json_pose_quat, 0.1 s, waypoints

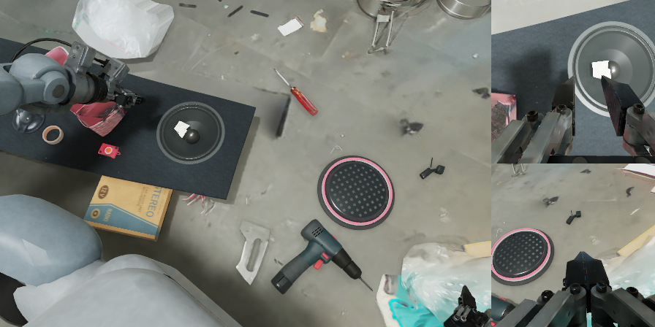R 421 -346 214, 80 19 -57, 23 -97 -1, 0. L 332 519 181, 50 -7 -86, 9 -99 13, 24. Camera 126 5 1039, 26 21 -94, 62 -78 0
{"right": {"position": [0.421, -0.346, 0.214], "rotation": [0.055, -0.881, -0.100, -0.459], "gripper": 0.000}, "left": {"position": [0.332, 0.519, 0.181], "rotation": [0.051, 0.963, 0.059, 0.259], "gripper": 0.024}}

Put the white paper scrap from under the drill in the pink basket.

{"right": {"position": [0.421, -0.346, 0.213], "rotation": [0.057, -0.882, -0.100, -0.456]}, "left": {"position": [0.338, 0.512, 0.161], "rotation": [0.052, 0.962, 0.059, 0.260], "gripper": 0.041}}
